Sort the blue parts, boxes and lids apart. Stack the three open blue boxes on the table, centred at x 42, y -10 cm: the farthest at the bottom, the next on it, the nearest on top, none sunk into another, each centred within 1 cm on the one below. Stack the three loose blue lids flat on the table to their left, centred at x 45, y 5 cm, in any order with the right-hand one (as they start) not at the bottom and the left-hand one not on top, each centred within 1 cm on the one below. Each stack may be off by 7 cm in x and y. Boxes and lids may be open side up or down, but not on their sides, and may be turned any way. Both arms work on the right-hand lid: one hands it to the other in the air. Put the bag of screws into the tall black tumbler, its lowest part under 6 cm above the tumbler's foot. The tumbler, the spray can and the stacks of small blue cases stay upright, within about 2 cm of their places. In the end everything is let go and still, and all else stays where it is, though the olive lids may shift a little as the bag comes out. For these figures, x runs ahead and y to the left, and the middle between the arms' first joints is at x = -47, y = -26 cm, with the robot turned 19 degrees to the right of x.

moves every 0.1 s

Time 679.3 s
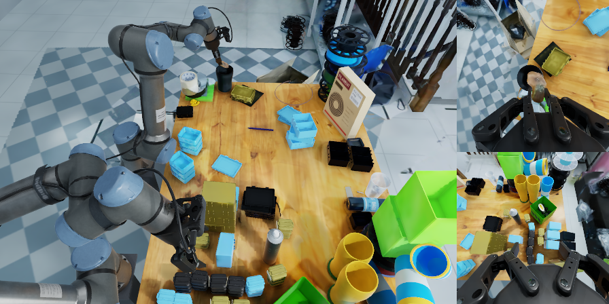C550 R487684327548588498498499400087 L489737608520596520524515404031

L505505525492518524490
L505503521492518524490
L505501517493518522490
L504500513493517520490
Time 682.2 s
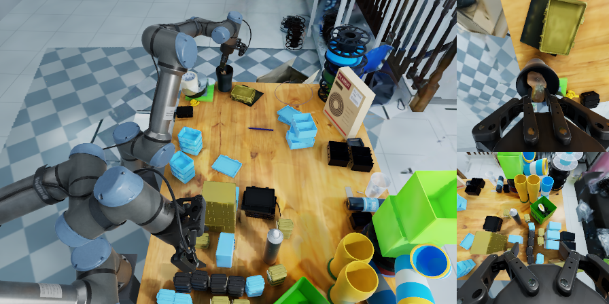C550 R487684327548588498498499400087 L491757619478598505481500402031

L499518500
L499515500
L499513500
L499512501
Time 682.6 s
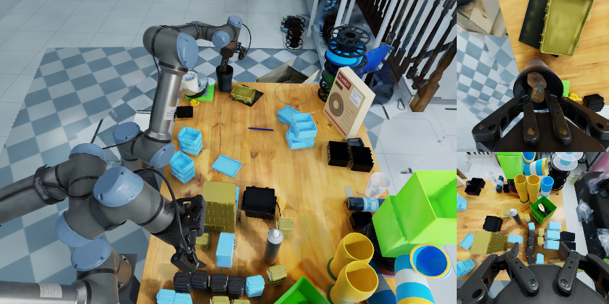C550 R487684327548588498498499400087 L491762618478598505481500402031

L499510501
L499508501
R500500500500500500460 L499505500
R500500500500500500460 L499503500
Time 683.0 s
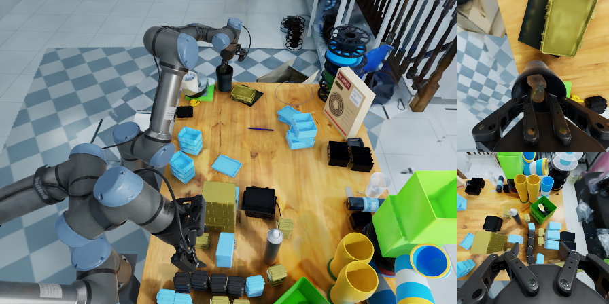C550 R487684327548588498498499400080 L491764619478598504481500402030

R500500500500500500460 L499502500
R500500500500500500460
R500500500500500500468
R500500500500500500477
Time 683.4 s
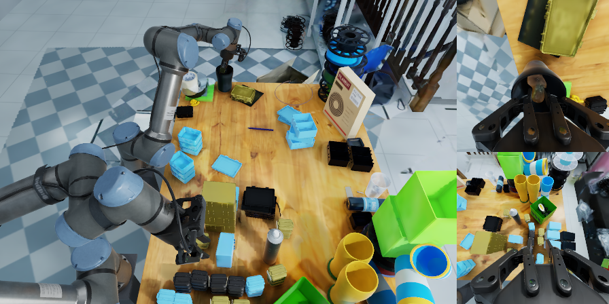C550 R487684327548588498498499400030 L491764618478598504481500402030

R500500500500500500489 L499501501499500500514
L499501501500500500506
L500497500500500500506
L501493500
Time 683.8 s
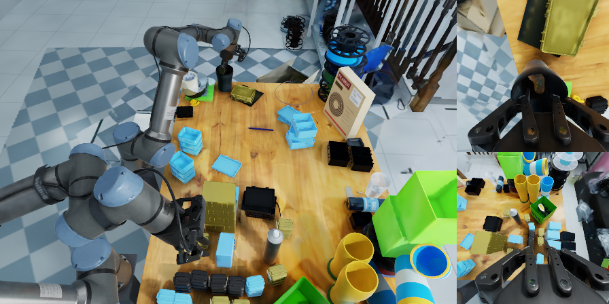C550 R487684327548588498498499400024 L491764619478598504481500402038

L501486500
L501482500
L501481500
L501482500
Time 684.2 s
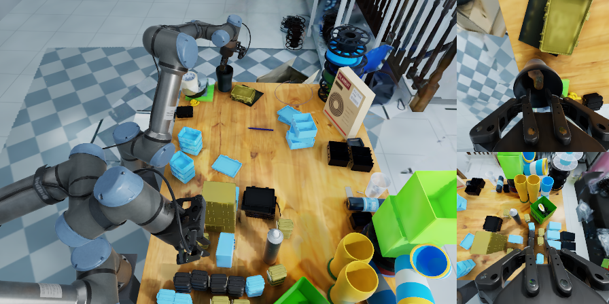C550 R487684327548588498498499400024 L491760619478598504481500402036

L501484500
L501485500
L501487500
L501488500
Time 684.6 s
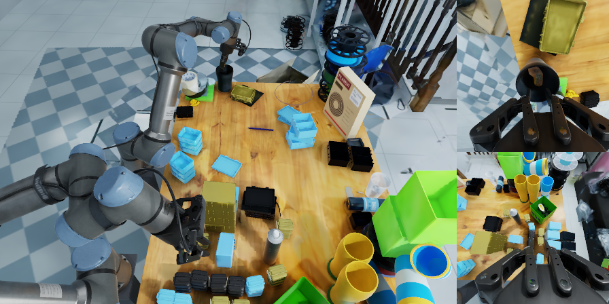C550 R487684327548588498498499400024 L491755619478598504481500402036

L501488500
L501489500
L501489500
L501490500
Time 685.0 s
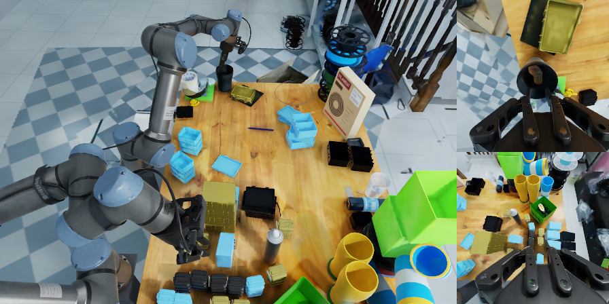C550 R487684327548588498498499400024 L491753619478598504481500402036

L501490500
L501492500
L501492500
L501493500
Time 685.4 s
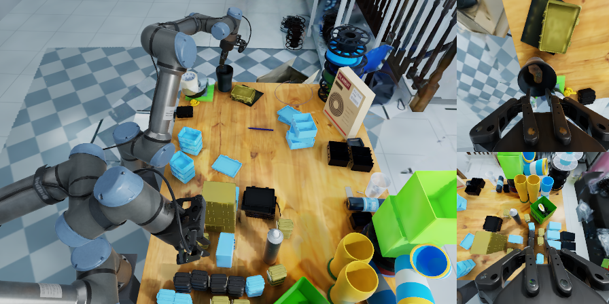C550 R487684327548588498498499400024 L491751619478598504481500402036

L501493500
L500493500
L501493500
L501493500
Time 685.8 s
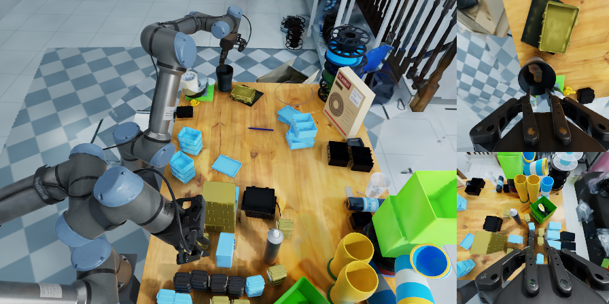C550 R487684327548588498498499400024 L491749619478598504481500402036

L501494500
L500494500
L500494500
L500494500
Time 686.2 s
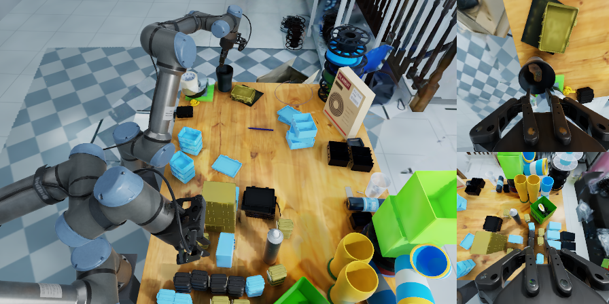C550 R487684327548588498498499400024 L491748619478598504481500402036

L501494500
L501494500
L501494500
L500494500
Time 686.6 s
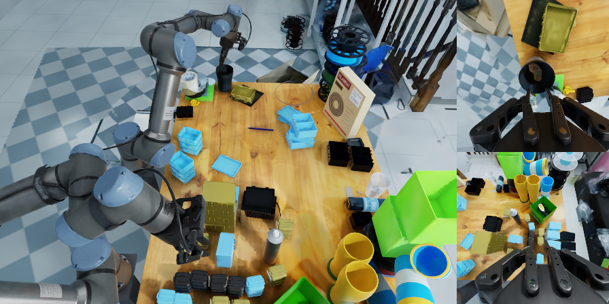C550 R487684327548588498498499400024 L491747619478598504481500402036

L500495500
L501496500
L501497500
L501497500
L500497499
L500498500
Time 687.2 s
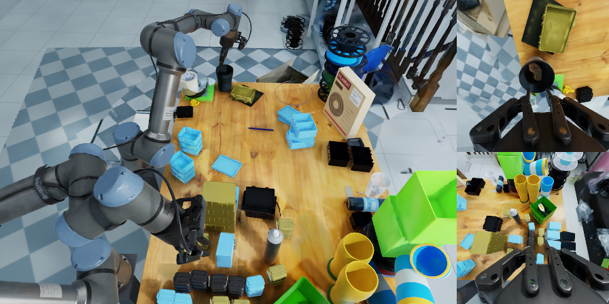C550 R487684327548588498498499400024 L491746619478598504481500402036

hold
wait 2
R503501503500499500500
R513503513499496502500
R527507529499492504500
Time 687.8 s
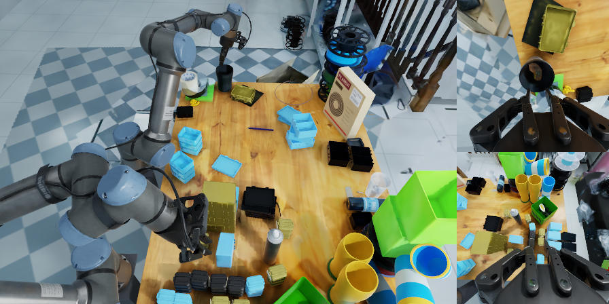C550 R490685329547588499501498400024 L491746619478598504481500402036

R541512547498487506500
R551520564497484507500
R557528581496480509500
R559538597496478510500
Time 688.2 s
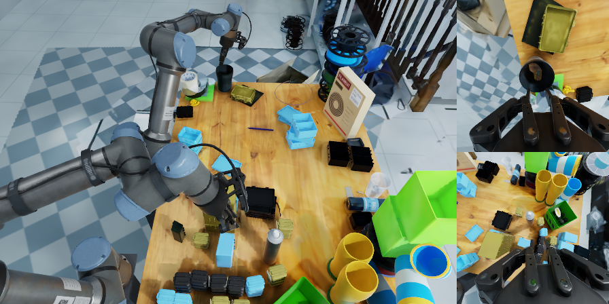C550 R508692353538592504522496402024 L491746619478598504481500402036

R556549610495476511500
R549561622495474511500
R538572629494473511500
R521549585496483507500
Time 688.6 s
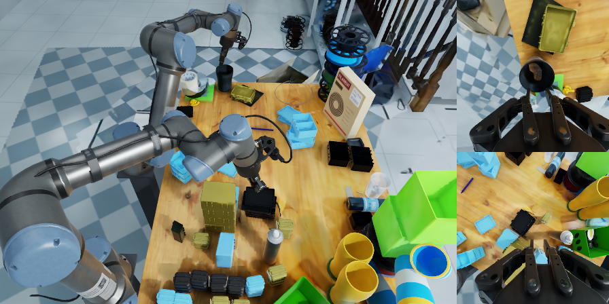C550 R524714396523597508552495415024 L491746619478598504481500402036

R512555585496483507500
R505566595496482508500
R503561585496483507500
R495561578496485506500
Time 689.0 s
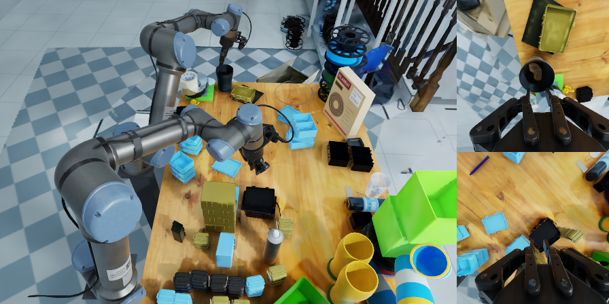C550 R526735425513599506568496427024 L491746619478598504481500402036

R487569580496483506500
R477594604494478509500
R473585586495481507500
R473573568496485506500
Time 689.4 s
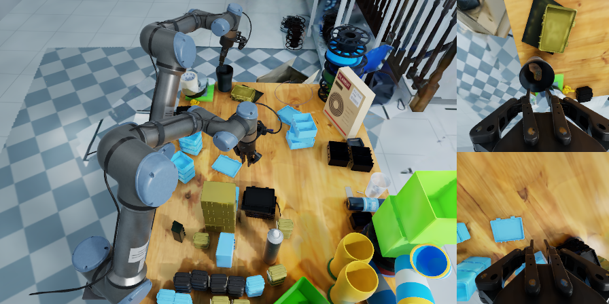C550 R518764456503600502583498445024 L491746619478598504481500402036

R476557549497489504500
R484536529498493503500
R492516513499496501500
R498504503
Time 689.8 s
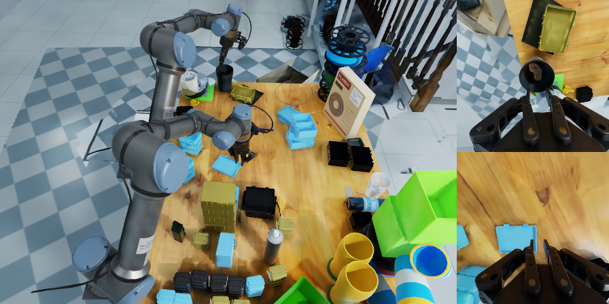C550 R513776466500600500588500452024 L491746619478598504481500402036

hold
hold
hold
R500506501
R500512501
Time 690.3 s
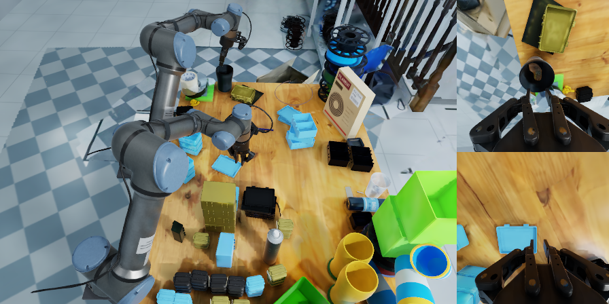C550 R513777466500600500588500452024 L491746619478598504481500402036

R499517501
R499518500
R499517500
R499515500
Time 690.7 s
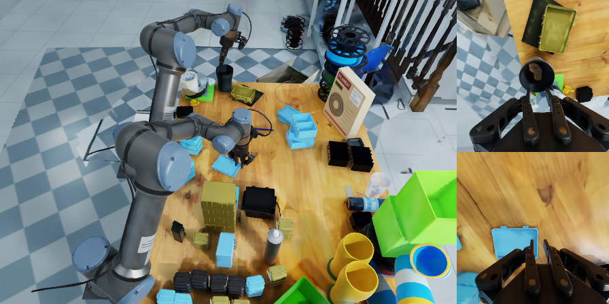C550 R513782467500600500588500452024 L491746619478598504481500402036

R499513500
R499509501
R499508500
R499508500
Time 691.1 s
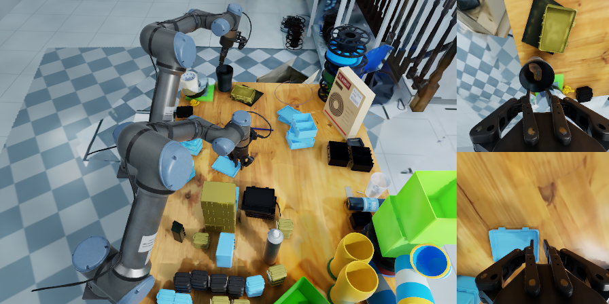C550 R513785467500600500588500452024 L491746619478598504481500402036

R500508500
R500507500
R500504500500500500487
R500502500500500500487
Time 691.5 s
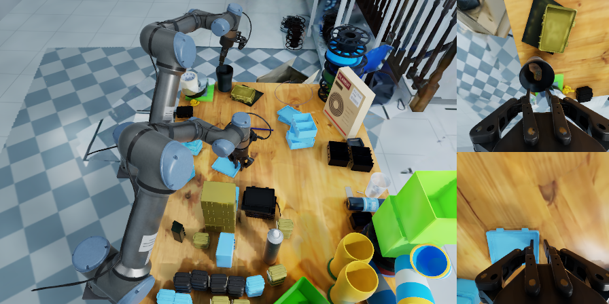C550 R513787467500600500588500452019 L491746619478598504481500402036

R500501500500500500487
hold
hold
hold
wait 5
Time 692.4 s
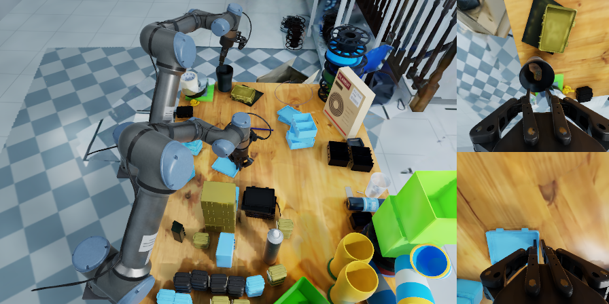C550 R513787467500600500588500452011 L491746619478598504481500402036

R500500500500500500489
R500500500500500500489
R500499500500500500489
hold
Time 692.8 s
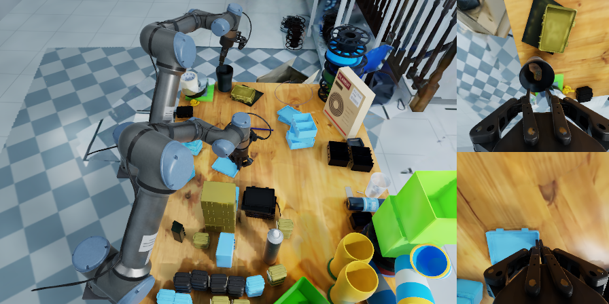C550 R513787467500600500588500452002 L491746619478598504481500402036

R500496499
R500493500
R500487500
R501483501
R501479501
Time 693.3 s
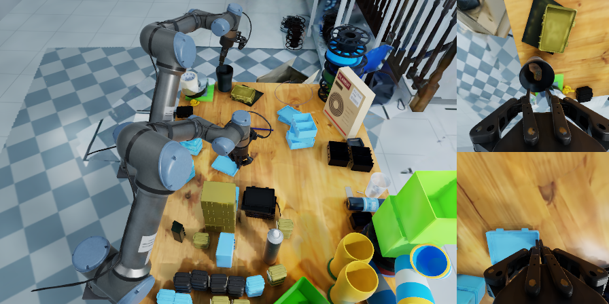C550 R512784466500600500588500452002 L491746619478598504481500402036

R501485501
R501490501
R501496501
R501496501
R501497501
R501497501
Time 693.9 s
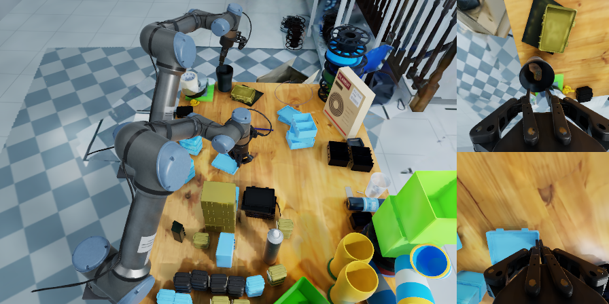C550 R513781467500600500588500452002 L491746619478598504481500402036

R500497501
hold
hold
hold
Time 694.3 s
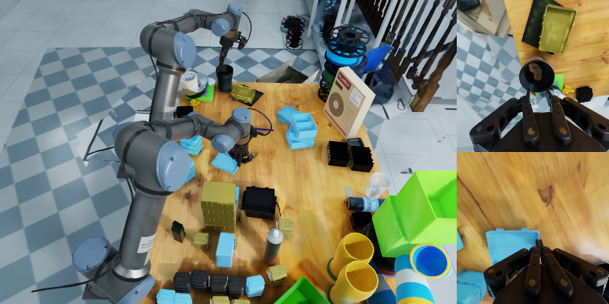C550 R513781467500600500588500452002 L491746619478598504481500402036

hold
R500500500500501500499
R501499499500504500499
R502497499500507500499
R504494498500511500499
R506491497500514500499
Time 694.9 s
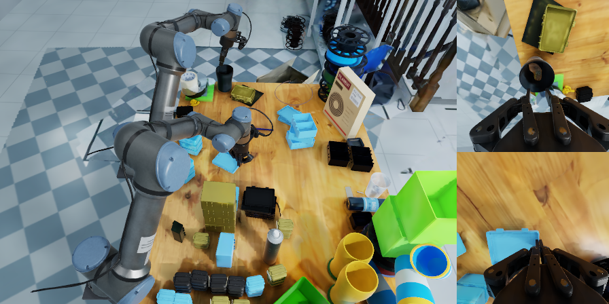C550 R513779467500600500583500444002 L491746619478598504481500402036

R507490496500517500499
R508488496500520500499
R509487496500523500499
R510485495500525500499
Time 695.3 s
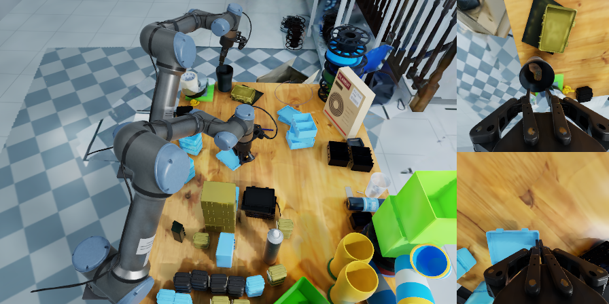C550 R516775465500600500566500425002 L491746619478598504481500402036

R510484494500527500499
R510482494500529500499
R511481494500531500499
R511481493500532500499
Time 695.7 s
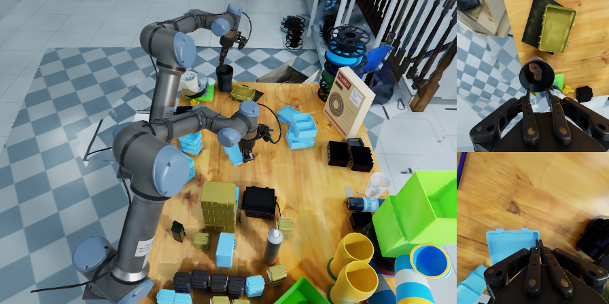C550 R520769463500600500535500406002 L491746619478598504481500402036

R512481492500532500499
R511480491500533500499
R512479491500534500499
R511479491500534500499
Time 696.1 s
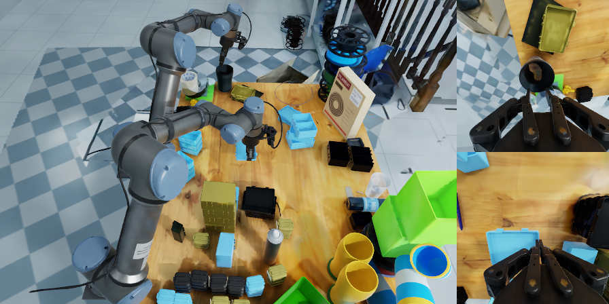C550 R523762460500600500493500400002 L491746619478598504481500402036

R511479491500534500499
R510479491500533500499
R511479491500533500499
R510480491500531500499
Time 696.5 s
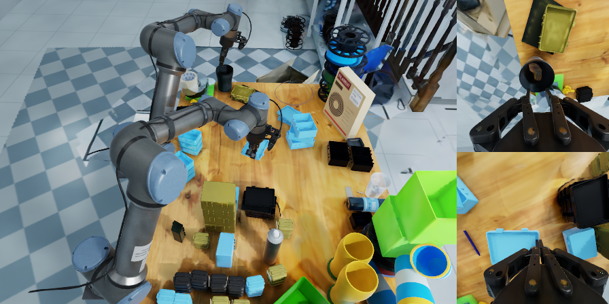C550 R527754458500600500454500411002 L491746619478598504481500402036

R510481490500530500499
R508482490500529500499
R508483491500527500499
R507485492500525500499
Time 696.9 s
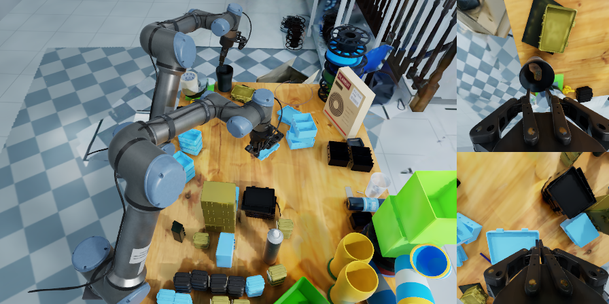C550 R530748454500600500426500433002 L491746619478598504481500402036

R507486492500522500499
R506488493500520500499
R505489494500517500499
R504491495500513500499
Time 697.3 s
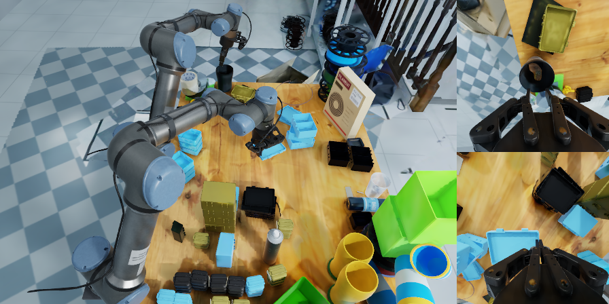C550 R532744452500600500412499453002 L491746619478598504481500402036

R503493496500510500499
R502496497500506500499
R501499499
hold
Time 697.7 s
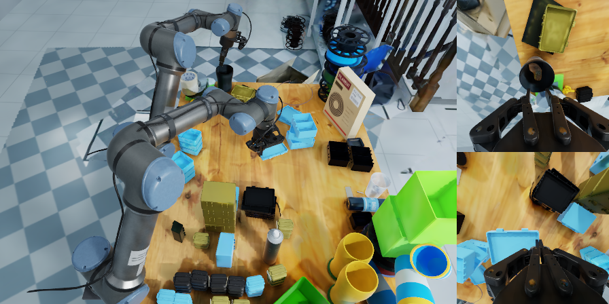C550 R532742451500600500409499459002 L491746619478598504481500402036

hold
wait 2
L511500491499502498500
L538500466497508494500
L575500427493516488500
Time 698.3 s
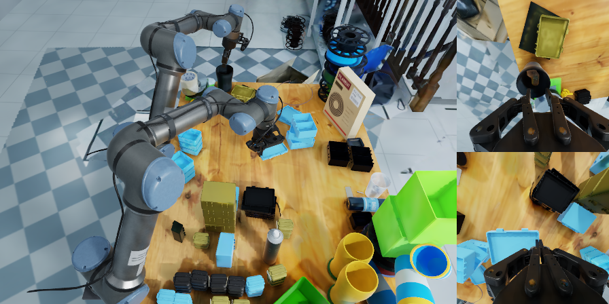C550 R532742451500600500409500459002 L499747612483598503476499403036

L606497385490524483500
L576497414493518488500
L578494392491521486500
L583490361488526483500
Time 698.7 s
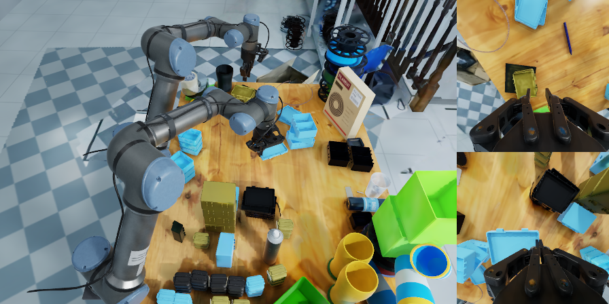C550 R532742451500600500409500459002 L529746575500600494451495413036

L573491373489523485500
L559487365489524485500
L549483348487526484500
L542485362488523486500
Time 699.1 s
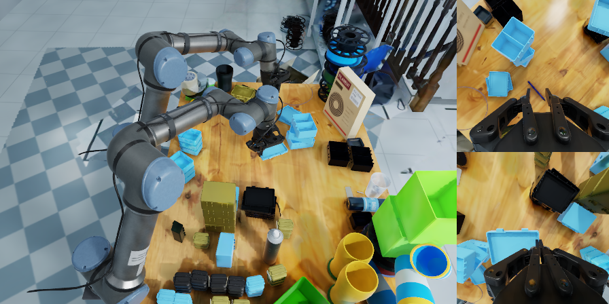C550 R532742451500600500409500459002 L553742521516595475424495435036

L525483376488520488500
L513483380488520489500
L510484393490518490500
L502486423493513493500
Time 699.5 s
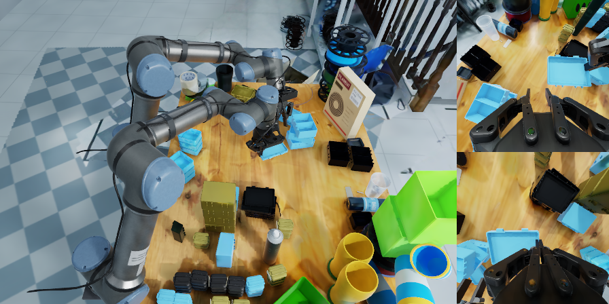C550 R532742451500600500409500459002 L558736483520589459411498453036

L499491452496508496500
L499493458496507497500
L499497489
hold
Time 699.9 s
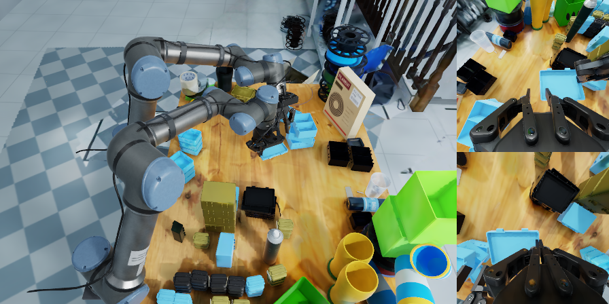C550 R532742451500600500409500459002 L558735472520587454409499459036

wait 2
L498502499500500499491
L497504498500500499491
L495506497500500500492
L496506498
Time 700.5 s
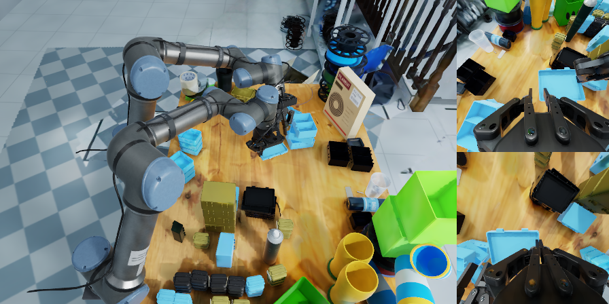C550 R532742451500600500409500459002 L557736471520586454409499459027

L497504498
L498504499
L498504499
L498506499
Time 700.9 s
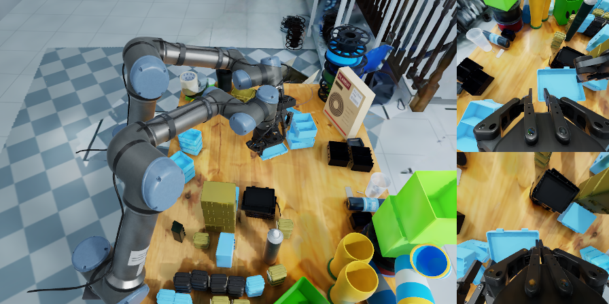C550 R532742451500600500409500459002 L556738470520587454409499459028

L499505499
L499504499
L499504499
L499505500
